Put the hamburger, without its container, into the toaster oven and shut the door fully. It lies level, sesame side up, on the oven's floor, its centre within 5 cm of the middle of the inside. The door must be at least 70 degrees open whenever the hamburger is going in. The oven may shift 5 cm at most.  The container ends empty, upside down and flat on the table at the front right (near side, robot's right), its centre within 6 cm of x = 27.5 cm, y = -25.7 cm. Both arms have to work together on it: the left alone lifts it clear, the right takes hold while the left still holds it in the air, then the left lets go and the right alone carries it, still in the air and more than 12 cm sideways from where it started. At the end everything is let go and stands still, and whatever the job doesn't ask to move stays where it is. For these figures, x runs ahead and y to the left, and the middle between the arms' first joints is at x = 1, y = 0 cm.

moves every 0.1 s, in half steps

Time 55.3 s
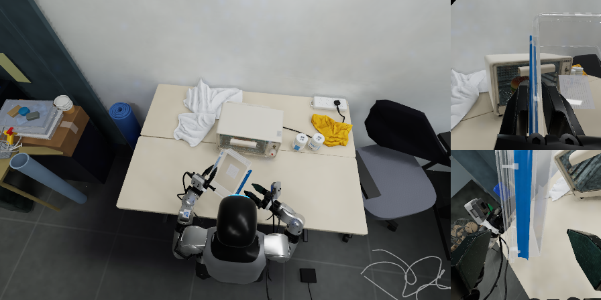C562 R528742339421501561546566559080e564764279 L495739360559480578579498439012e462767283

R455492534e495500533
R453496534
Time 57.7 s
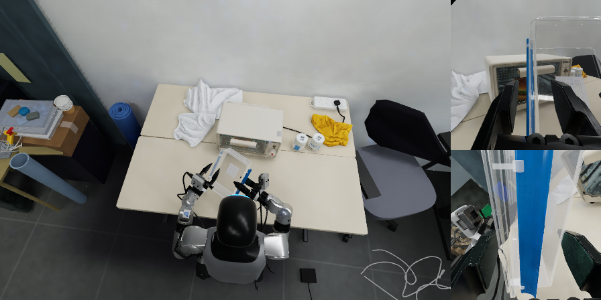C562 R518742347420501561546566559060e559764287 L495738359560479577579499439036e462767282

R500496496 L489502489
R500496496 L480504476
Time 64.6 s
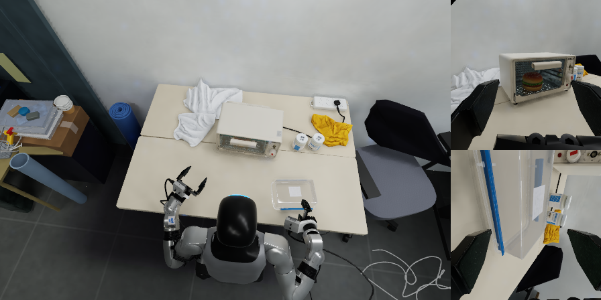C562 R585761323498553585500415553081e567750246 L477740353559479578579498439081e456763273

hold
hold
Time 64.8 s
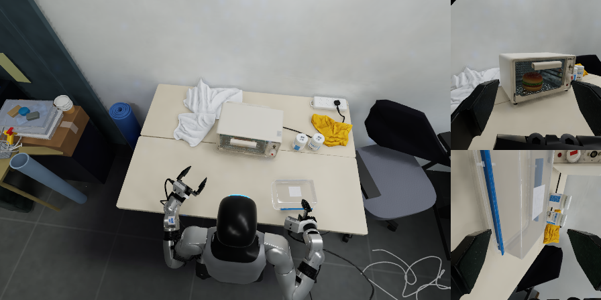C562 R586761323498553585500415553081e567750246 L477740353559479578579498439081e456763273

hold
hold
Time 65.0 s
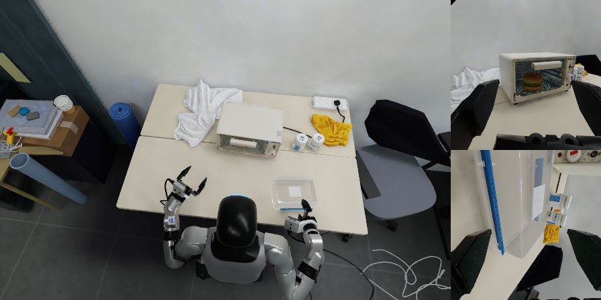C562 R586761323498553585500415553081e567750246 L477740353559479578579498439081e456763273

hold
hold
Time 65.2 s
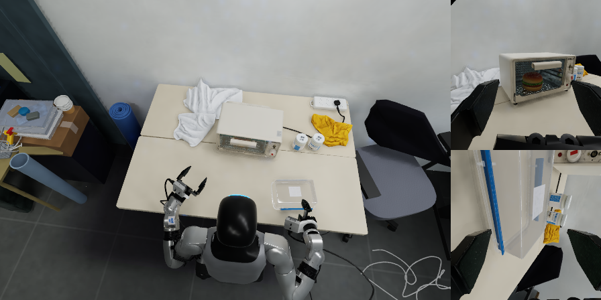C562 R586761323499553585500415553081e567750245 L477740353559479578579498439081e456763273

hold
hold
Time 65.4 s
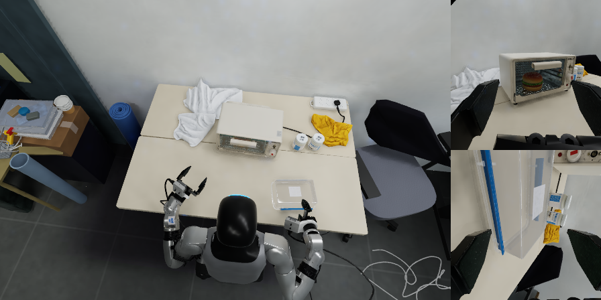C562 R586761323499553585500415553081e567750245 L477740353559479578579498439081e456763273

done
